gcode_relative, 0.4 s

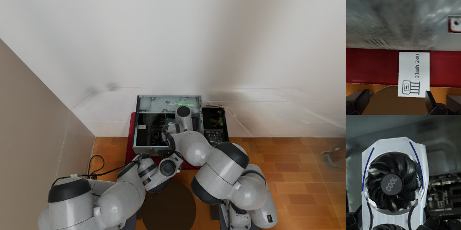R 422 -47 40, 10 -3 -99, -97 21 -11, 83. L 177 39 67, 24 0 -97, 1 -100 0, 89. Camera -89 17 1222, 48 0 -88, 0 -100 0

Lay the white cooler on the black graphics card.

T1 G91 G1 X0.3 Y-0.5 Z0.1 A0.0 B0.0 C0.0 S42.9
T2 G91 G1 X0.0 Y0.0 Z0.0 A0.0 B0.0 C0.0 S89.3
